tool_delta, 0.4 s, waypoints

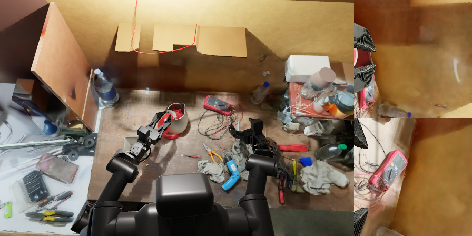R 333 1281 462, -25 57 78, 95 1 30, 95. L -39 1202 461, 53 19 83, 85 -5 -53, 24. Camera 1462, 1 94 35, 100 -1 0

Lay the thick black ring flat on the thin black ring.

L454427435528484480501
